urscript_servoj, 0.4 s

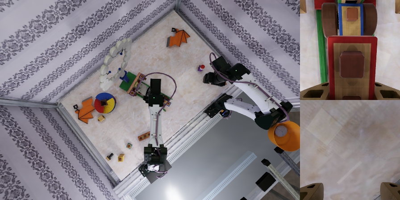R joints -7 64 51 -72 1 43, 174 -329 114, 7 -4 -100, -77 -64 -3, 55. L joints -40 118 100 -54 -13 -59, 374 20 100, 36 -3 -93, 30 -94 14, 31. Camera 259 98 950, 9 -6 -99, -65 -76 -1
servoj([-0.1308, 1.1129, 0.8821, -1.2563, 0.0230, 0.7574]) # right
rq_move(110) # right
servoj([-0.6942, 2.0621, 1.7427, -0.9389, -0.2202, -1.0229]) # left
rq_move(172) # left

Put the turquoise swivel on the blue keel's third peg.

servoj([-0.4170, 1.0489, 0.8384, -1.3298, 0.0030, 0.8264]) # right
rq_move(107) # right
servoj([-0.7087, 2.0759, 1.7529, -0.9412, -0.2678, -1.0524]) # left
rq_move(255) # left
